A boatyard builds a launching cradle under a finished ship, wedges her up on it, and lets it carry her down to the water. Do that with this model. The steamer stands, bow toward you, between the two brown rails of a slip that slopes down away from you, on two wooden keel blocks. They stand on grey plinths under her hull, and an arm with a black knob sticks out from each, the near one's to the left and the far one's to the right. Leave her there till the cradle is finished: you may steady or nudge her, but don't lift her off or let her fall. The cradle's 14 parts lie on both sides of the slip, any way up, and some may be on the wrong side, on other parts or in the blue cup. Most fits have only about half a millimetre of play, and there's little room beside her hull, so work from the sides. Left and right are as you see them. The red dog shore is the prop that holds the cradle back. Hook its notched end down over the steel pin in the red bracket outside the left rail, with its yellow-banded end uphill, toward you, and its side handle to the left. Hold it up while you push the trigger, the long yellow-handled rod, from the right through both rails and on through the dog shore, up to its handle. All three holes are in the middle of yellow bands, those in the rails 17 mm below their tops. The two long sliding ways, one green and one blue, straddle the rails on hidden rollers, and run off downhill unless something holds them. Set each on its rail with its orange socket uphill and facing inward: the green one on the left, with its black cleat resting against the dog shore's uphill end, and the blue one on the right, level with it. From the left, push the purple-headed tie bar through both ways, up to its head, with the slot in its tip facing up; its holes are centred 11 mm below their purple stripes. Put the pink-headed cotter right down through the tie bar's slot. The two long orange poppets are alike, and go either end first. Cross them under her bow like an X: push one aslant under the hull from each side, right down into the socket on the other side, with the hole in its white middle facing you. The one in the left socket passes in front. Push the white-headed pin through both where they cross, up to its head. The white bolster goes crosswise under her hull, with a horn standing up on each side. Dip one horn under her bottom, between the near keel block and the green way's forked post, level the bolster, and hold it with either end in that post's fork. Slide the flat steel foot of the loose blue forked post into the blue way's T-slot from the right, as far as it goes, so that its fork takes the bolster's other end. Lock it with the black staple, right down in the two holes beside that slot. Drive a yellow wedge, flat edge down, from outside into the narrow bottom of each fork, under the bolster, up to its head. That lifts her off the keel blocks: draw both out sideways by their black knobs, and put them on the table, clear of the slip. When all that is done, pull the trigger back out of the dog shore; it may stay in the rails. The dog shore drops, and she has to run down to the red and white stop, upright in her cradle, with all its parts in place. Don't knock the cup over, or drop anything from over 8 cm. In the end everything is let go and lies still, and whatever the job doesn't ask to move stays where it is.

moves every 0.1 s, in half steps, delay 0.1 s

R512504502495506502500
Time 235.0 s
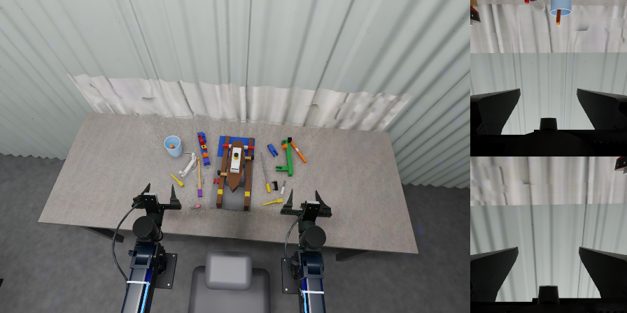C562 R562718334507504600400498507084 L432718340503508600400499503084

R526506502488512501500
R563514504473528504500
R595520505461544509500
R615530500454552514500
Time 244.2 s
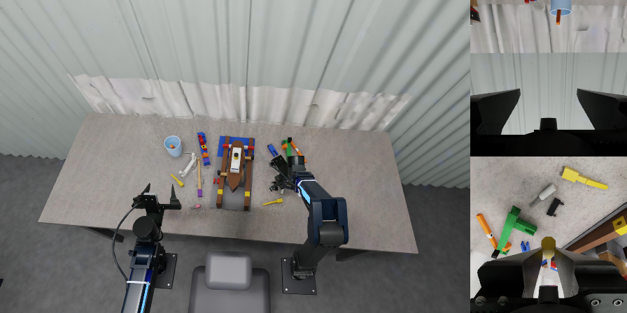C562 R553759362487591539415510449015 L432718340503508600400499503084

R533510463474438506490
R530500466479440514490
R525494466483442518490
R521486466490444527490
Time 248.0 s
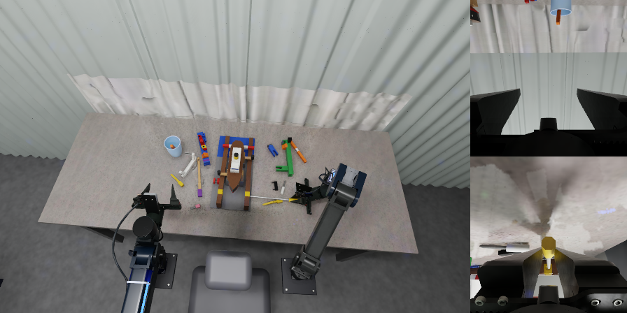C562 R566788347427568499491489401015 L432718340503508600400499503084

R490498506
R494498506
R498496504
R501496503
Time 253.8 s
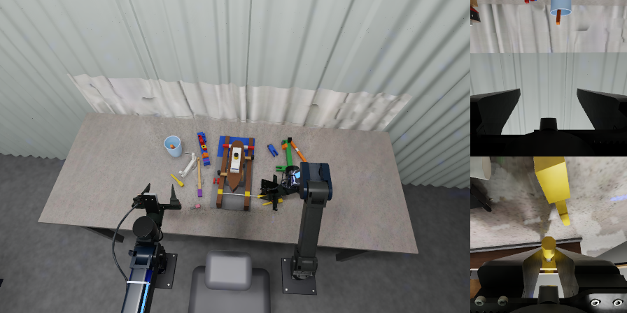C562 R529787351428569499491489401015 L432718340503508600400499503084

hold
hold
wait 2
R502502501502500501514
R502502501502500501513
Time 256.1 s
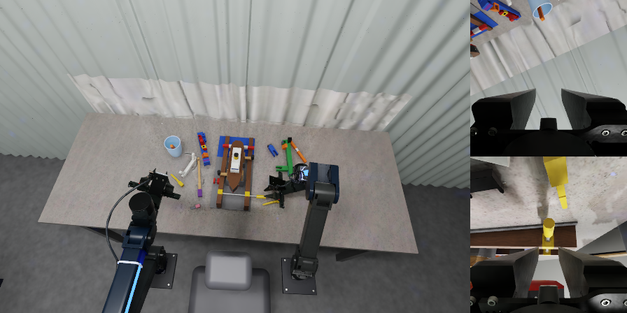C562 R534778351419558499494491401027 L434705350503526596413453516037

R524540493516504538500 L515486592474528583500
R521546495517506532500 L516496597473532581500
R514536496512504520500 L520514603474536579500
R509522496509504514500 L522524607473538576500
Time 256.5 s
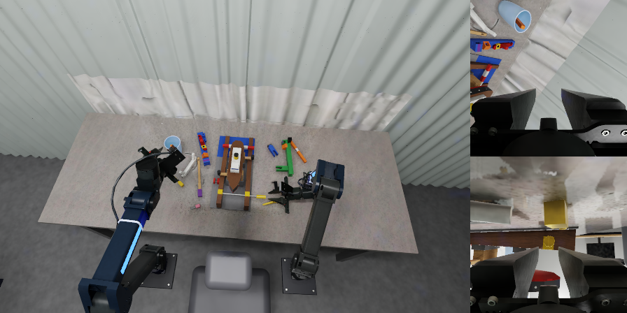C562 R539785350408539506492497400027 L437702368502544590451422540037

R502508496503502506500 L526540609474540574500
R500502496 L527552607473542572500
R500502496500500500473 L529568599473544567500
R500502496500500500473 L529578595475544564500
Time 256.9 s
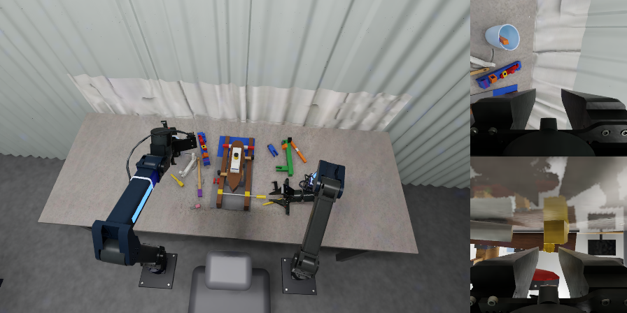C562 R540787350407535508491500400021 L442709390499559581500419559037

R499502497500500500485 L529588586474544561500
L529596581473544558500
L528604571474546554500
L527612564473546551500
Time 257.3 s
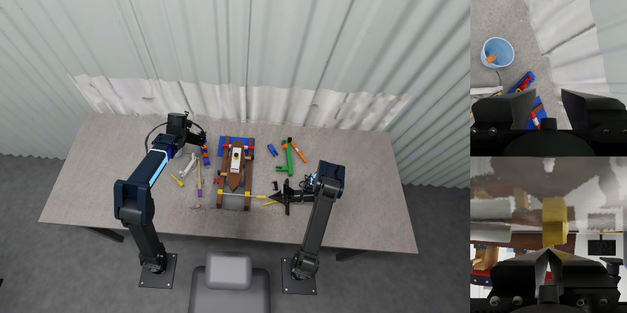C562 R540787350407535508491500400000 L447724407497570572544436564037

L527620555475546548500
L526624548475546548500
L523624537475544543500
L521622529474542540500
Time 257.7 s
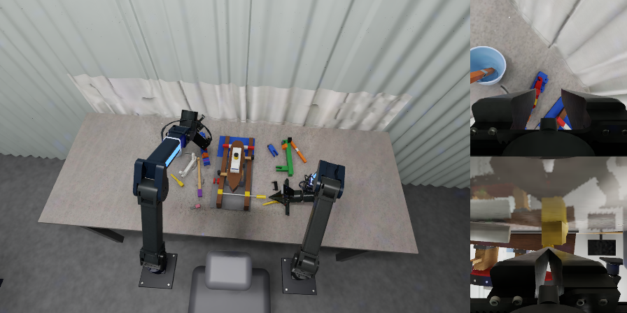C562 R540787350407535508491500400000 L452744419495578563575461554037

L516608517478536533500
L513598509480532528500
L509572500485524519500
L505552498488516514500
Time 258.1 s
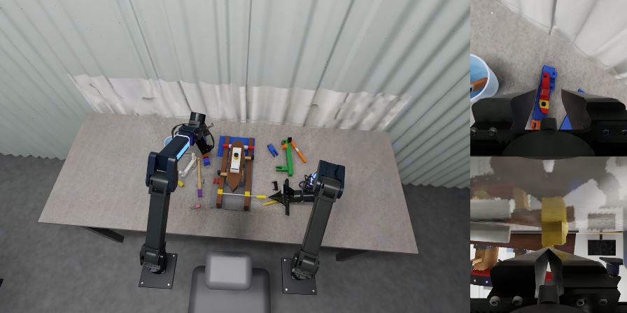C562 R540787350407535508491500400000 L455760423493582556589480541037

L503532495492508507500
L499524493494504503500
L498522490494502503500
L498522490494502503500
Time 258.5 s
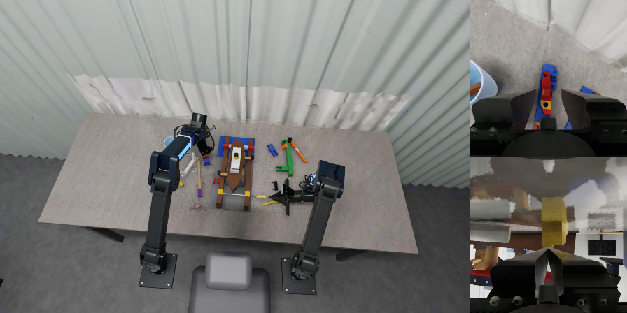C562 R540787350407535508491500400000 L455763424492583555592485535037

L498522490495500502500
L500522491495500502500
L499518493
L501510494
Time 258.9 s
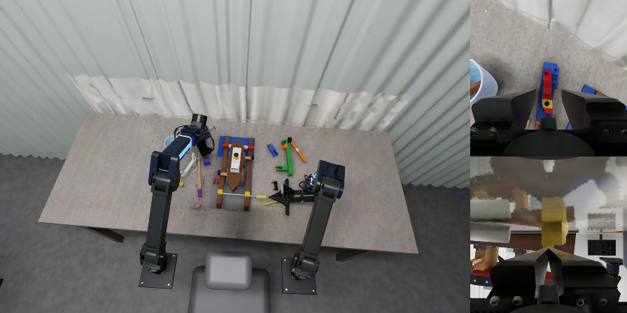C562 R540787350407535508491500400000 L455765423492584553593487535037

L499504497
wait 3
L502512501498504504500
L504522502496508507500
L506544506492514511500
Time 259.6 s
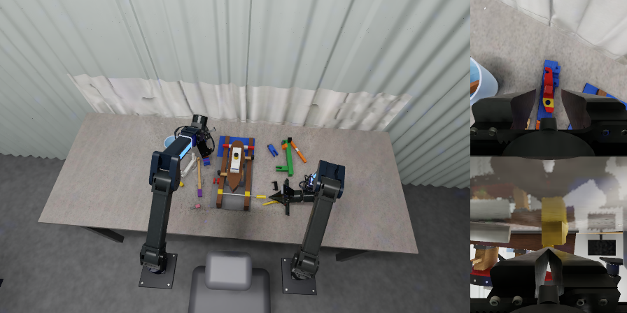C562 R540787350407535508491500400000 L455767423491585552593488535037

L509556509491518513500
L506562510494514511500
L502558510496510507500
L501542514
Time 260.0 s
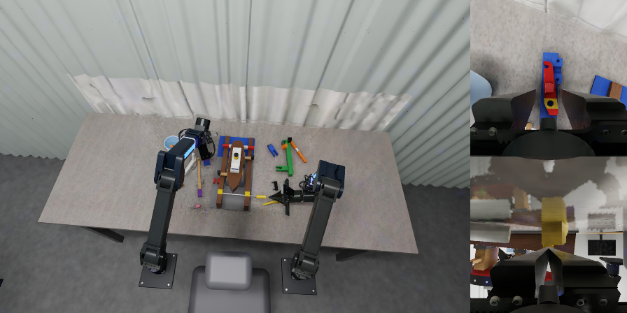C562 R540787350407535508491500400000 L456778424490587549596496527037

L500530516
L498516512
L498508508
L497500505
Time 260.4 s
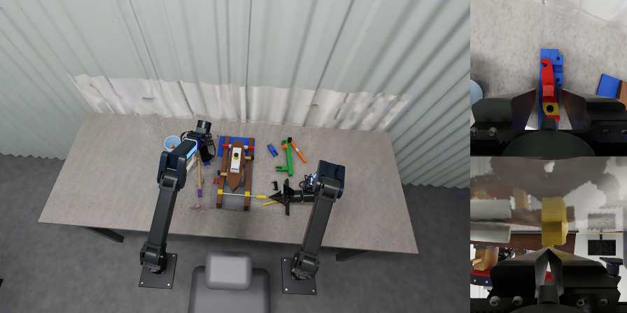C562 R540787350407535508491500400000 L456784425490587548597497526037

L500498504
L498500504502500501463
L498500504500500500463
L498500504500500500477
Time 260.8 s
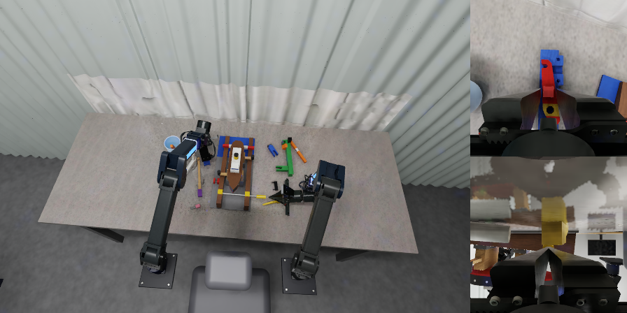C562 R540787350407535508491500400000 L456784426490587549597497526018

L500500500501500498487
L500500500501500498487
L499500502500500500487
hold
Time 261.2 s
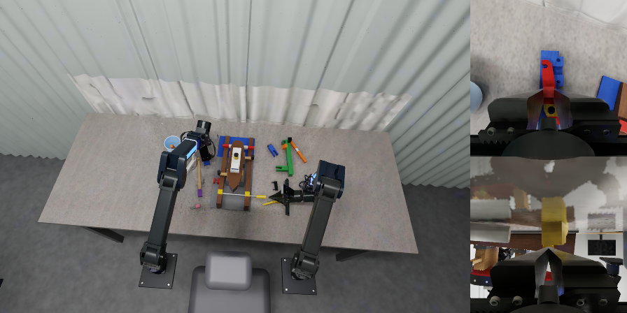C562 R540787350407535508491500400000 L456784426490586549597497526014

hold
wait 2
L500490500
L500482500
L499462493500498500490
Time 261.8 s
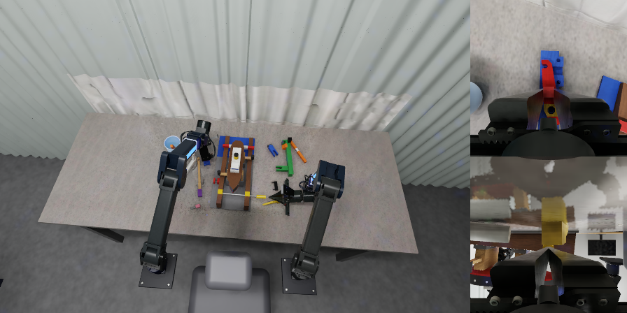C562 R540787350407535508491500400000 L456784426490587549597497526014

L498442490498496499490
L496432469497482496490
L492432448498468495490
L485444417496454495490
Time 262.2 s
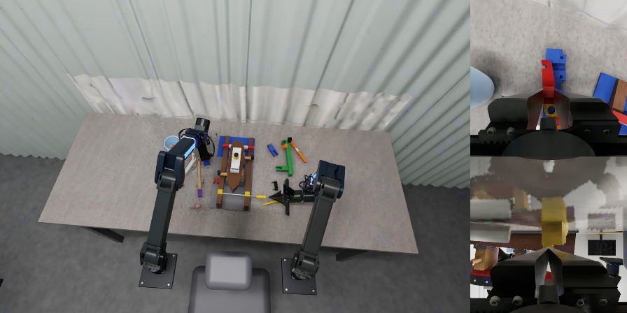C562 R540787350407535508491500400000 L455777421488589545595497531014

L480450401496448495490
L475452394498446499490
L470452395500446500490
L461462402504448502490
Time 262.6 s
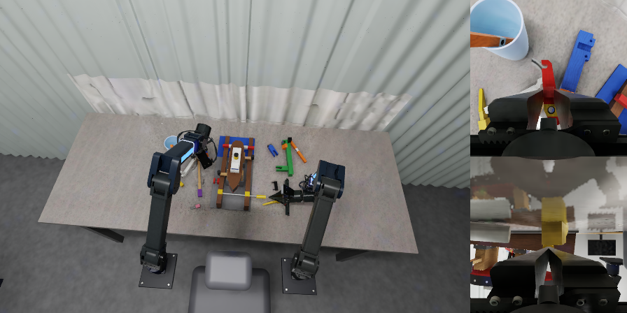C562 R540787350407535508491500400000 L451770402477591535582499558014

L451474408505450503490
L431498425506456506490
L418516441506460506490
L410526448507462504490
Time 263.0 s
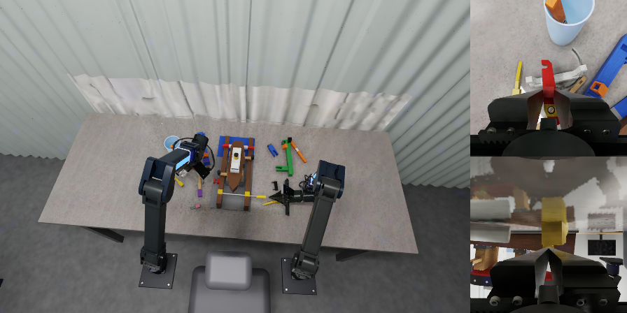C562 R540787350407535508491500400000 L442769384466590526563502577014

L405528449508462506490
L414526445508464506490
L418526441508466506490
L428520439509468505490
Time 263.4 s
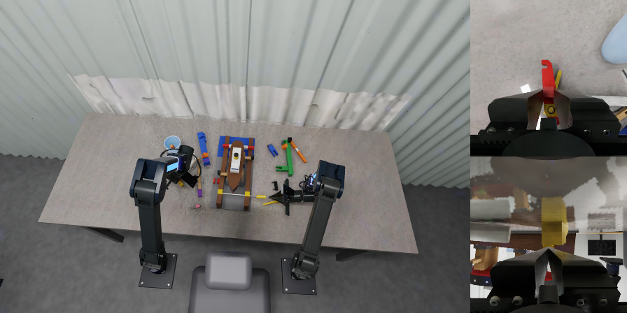C562 R540787350407535508491500400000 L426776373459589518546503589014

L432516441509470505490
L447514456508476506490
L460514465508480506490
L477522483507488504490
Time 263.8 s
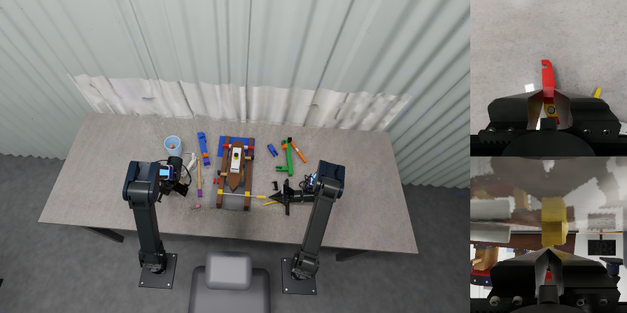C562 R540787350407535508491500400000 L413782360454588511528503596014

L486530492505494503490
L495524502
L497514505
L497502505
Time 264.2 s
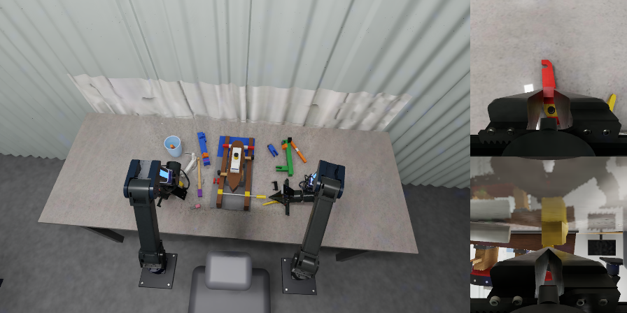C562 R540787350407535508491500400000 L411788357453588510524502597014

L498496504
L498494504
L497494501
L497494501
L497494501
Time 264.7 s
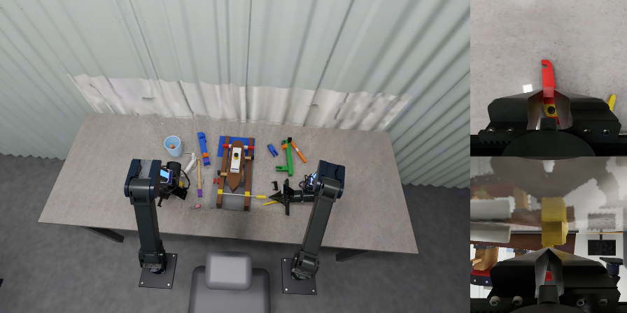C562 R540787350407535508491500400000 L411788358453588511524501597014

L498494504
L499494502
L499496502
hold
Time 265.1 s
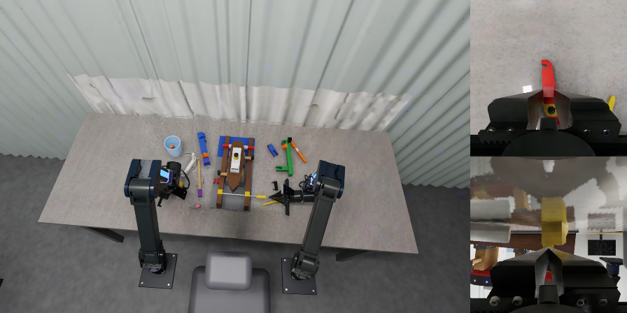C562 R540787350407535508491500400000 L411788358452587511524501597014

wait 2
L500504500
L500510500
L500514500
L501512498
L501508498
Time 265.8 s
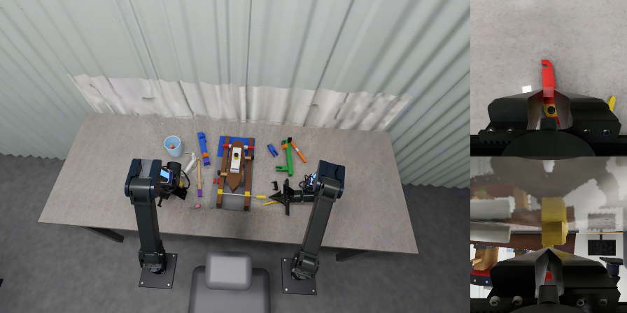C562 R540787350407535508491500400000 L411789358452587512524500597014

L500504500
L500504500
L501506498
L499506497
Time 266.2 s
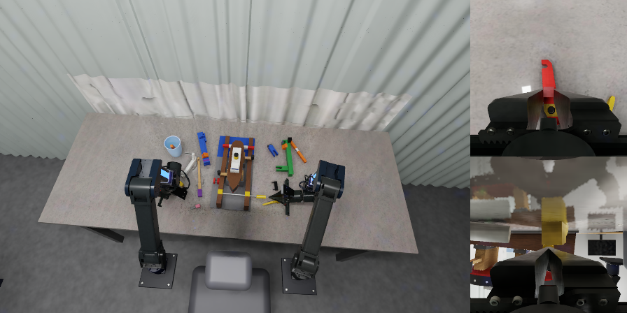C562 R540787350407535508491500400000 L411789358452587512524500597014

L499504497
hold
hold
L500500500500500500514
L500500500500500500514
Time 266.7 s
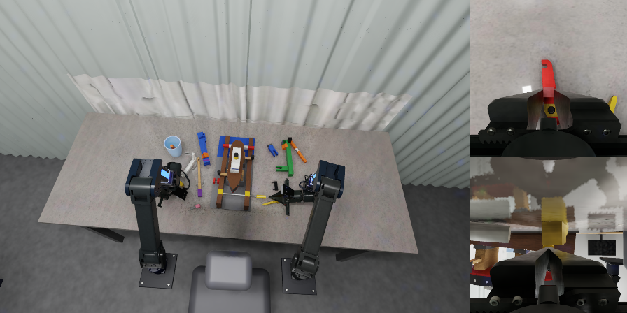C562 R540787350407535508491500400000 L411789358452587512524500597014

L500500500500500500511
L503502499
L504502497
L504502497
hold
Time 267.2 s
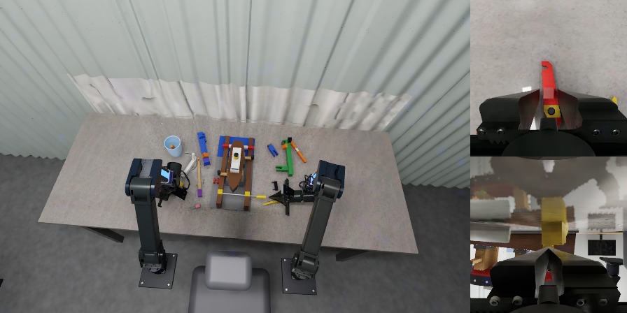C562 R540787350407535508491500400000 L411789358451586512524500597026

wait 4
L503492499
L504484500
L509464500500496500500
L512450499499492497500
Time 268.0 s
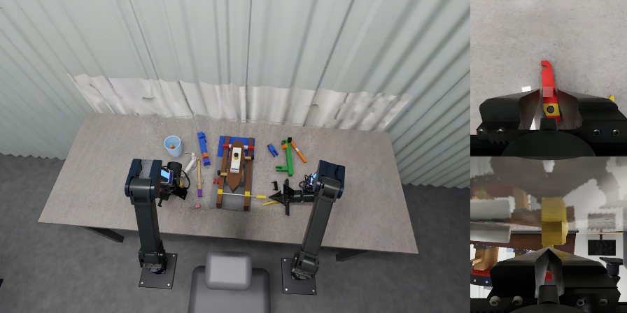C562 R540787350407535508491500400000 L411788358451587512524500597026

L509452500499474493500
L504460502500458487500
L500478500500438484511
L498492499500424484511
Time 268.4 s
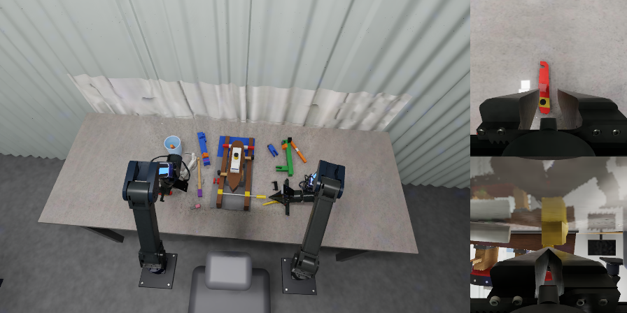C562 R540787350407535508491500400000 L414779361455589506507497600028

L496506495498416487506
L497514489494416490500
L497512489492418494500
L498508487491418495500
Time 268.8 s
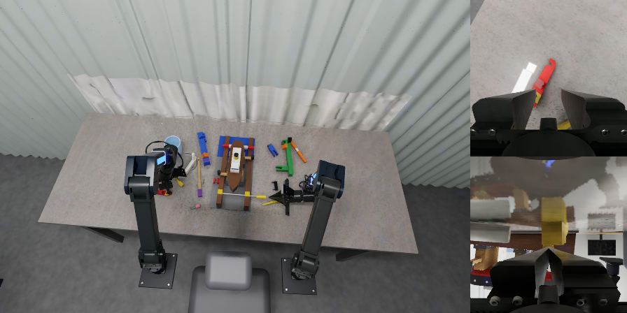C562 R540787350407535508491500400000 L413779363464592485459498591036

L499504486491420500500
L501502485489424503500
L500500482488430505500
L500498482487434507500
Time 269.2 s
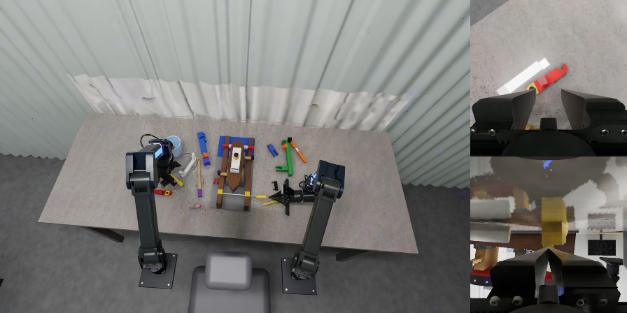C562 R540787350407535508491500400000 L412780363476591467421501562036

L500496484487442507500
L501496485487448507500
L501498485488464505500
L500498487491476504500
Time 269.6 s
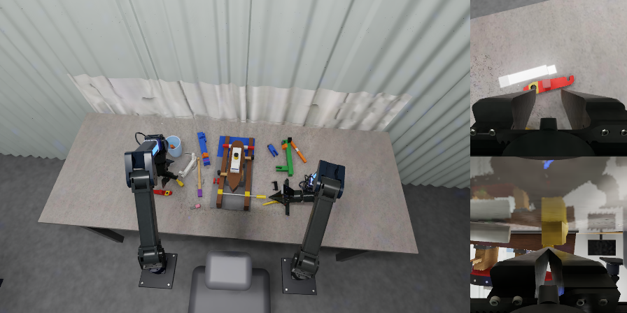C562 R540787350407535508491500400000 L412780362486589456405500531036

L500498491494488503500
L499500493495496502500
L497502494
L497502494
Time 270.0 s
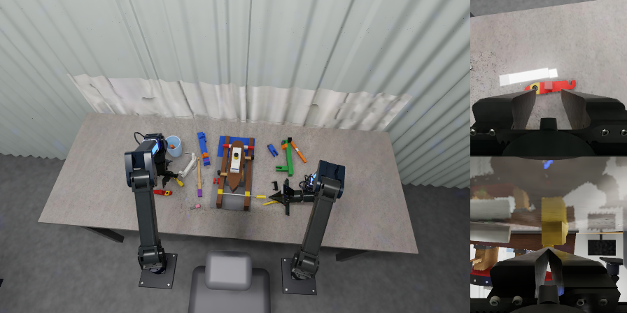C562 R540787350407535508491500400000 L412780361488587453403499524036

L498500495
L497500496
hold
hold
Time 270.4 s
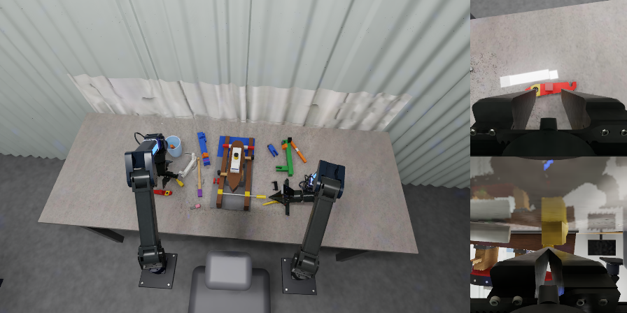C562 R540787350407535508491500400000 L412780360488587452403500524036

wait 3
L497500501500498500500
hold
L497498501500496500500
hold
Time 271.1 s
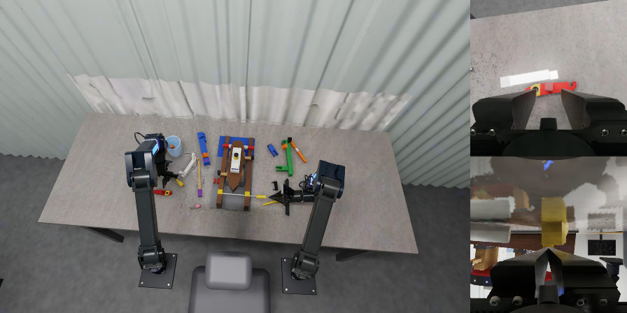C562 R540787350407535508491500400000 L412780361488587452403500524036

hold
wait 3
L501508498
L500516496
L499532493
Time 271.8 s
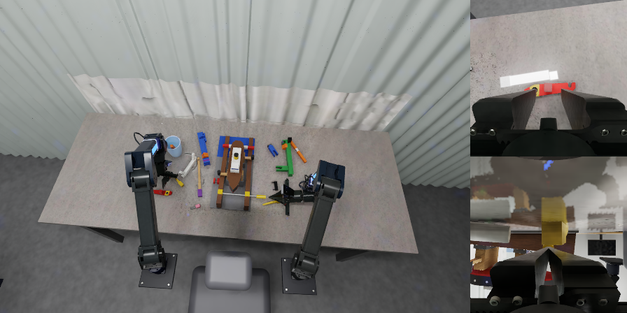C562 R540787350407535508491500400000 L412780360488586451403500523036

L497542494
L497542494
L497534496
L498522499
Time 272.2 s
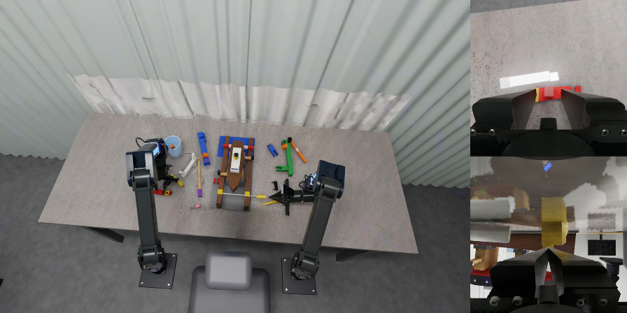C562 R540787350407535508491500400000 L411787358488586450403500523036

L499514502
L498506504
L499504502
L499502502502502501463
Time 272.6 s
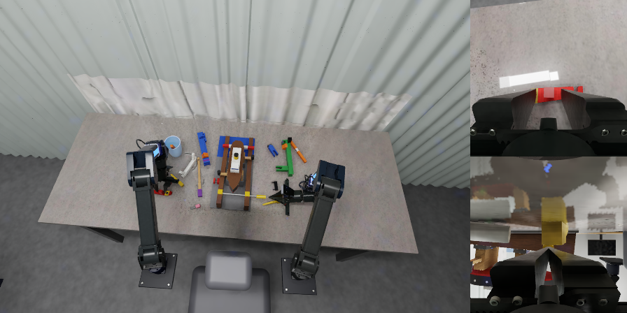C562 R540787350407535508491500400000 L411789358488586451403500523036

L499502502502502501463
L498500504502500501477
L498500504502500501487
L500500504502500501487
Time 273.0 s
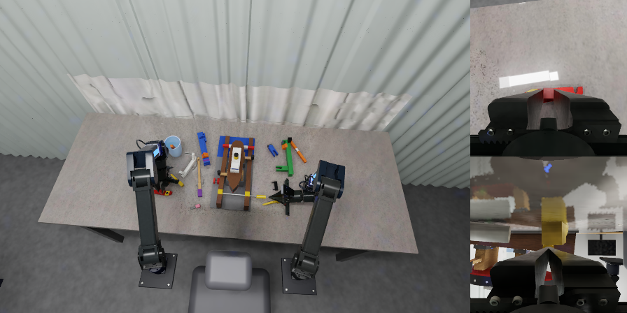C562 R540787350407535508491500400000 L411789357488586451403500523014

L500500504501500498487
hold
hold
hold
hold
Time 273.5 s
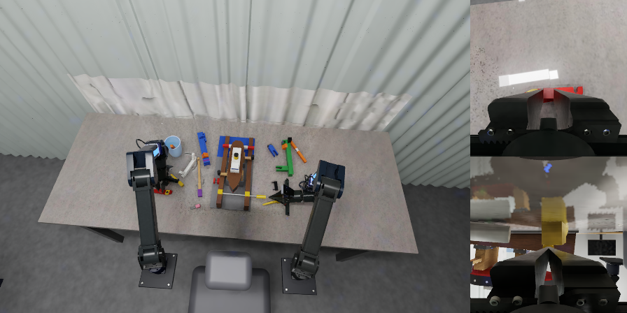C562 R540787350407535508491500400000 L411789358488587452403500522014

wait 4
L499490497
L499482497
L506462497501502498490
L510444498503504495490
L538448488508514477490
L564464477510522460490
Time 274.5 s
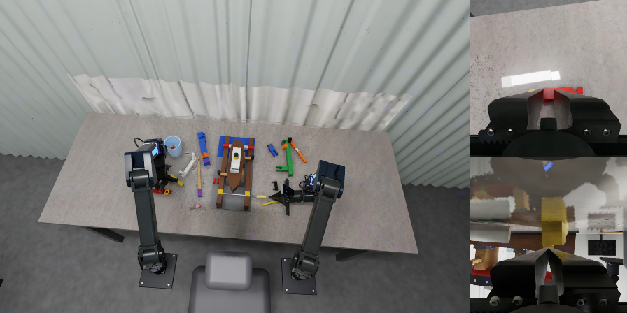C562 R540787350407535508491500400000 L412784357491587452403503523014

L594478464517530443490
L608484463524536434490
L614480456530540430490
L612478455535542430490
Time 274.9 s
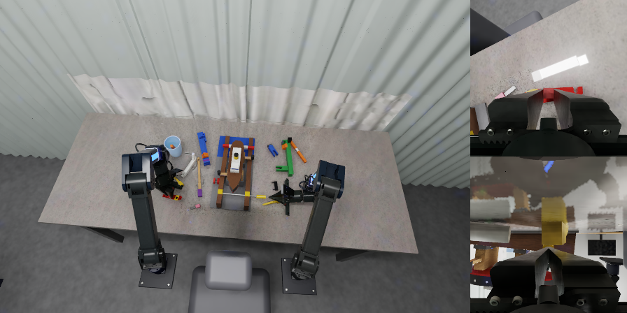C562 R540787350407535508491500400000 L428779347513590458414532540014

L608474451538542432490
L604472449541540431490
L595474478544538435490
L588480509545538436490
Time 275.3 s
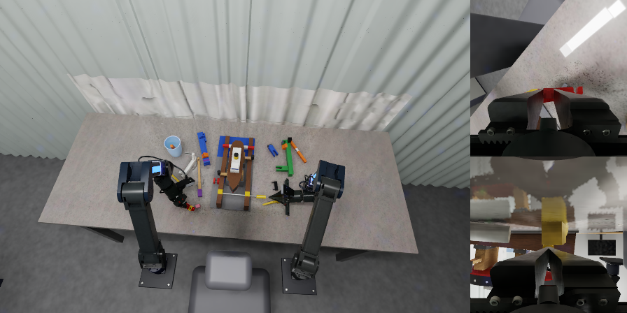C562 R540787350407535508491500400000 L447775335541586468444551566014

L582492559549536438490
L578498591549534438490
L576506608551532439490
L572506607551530439490
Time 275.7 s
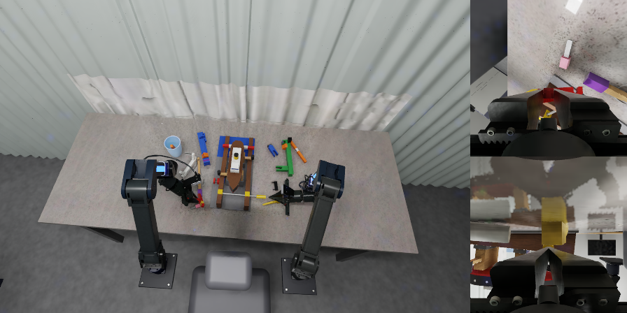C562 R540787350407535508491500400000 L460776345563574478478544587014

L567508592548526444490
L560506579548524448490
L546510554538516459490
L536514535529512468490
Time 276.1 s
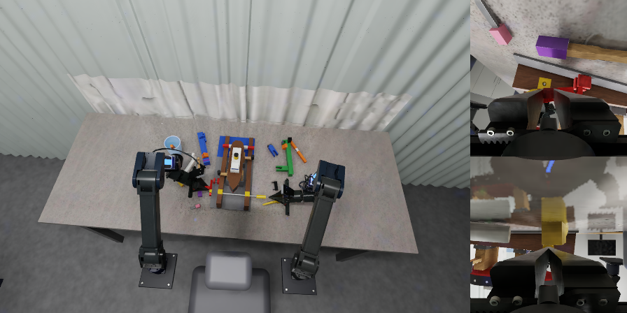C562 R540787350407535508491500400000 L469781360579559484503522597014

L521512516516506479490
L512510507510502490490
L506506501505500496490
L506504501
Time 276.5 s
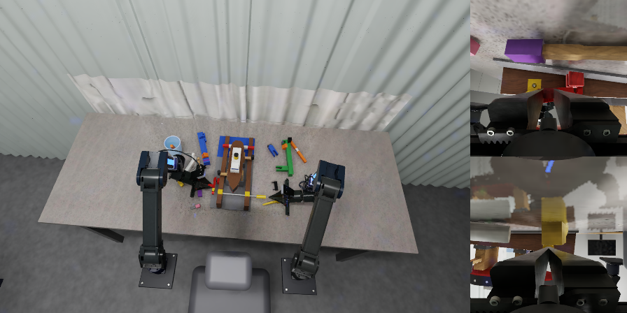C562 R540787350407535508491500400000 L472783363585551486509512599014

L504502500
hold
hold
hold
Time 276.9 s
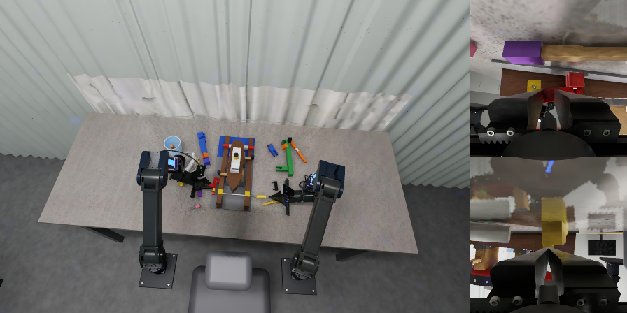C562 R540787350407535508491500400000 L473784363585551486509511599014

hold
L501504498
L501510498503500499490
L501512498
L502512501
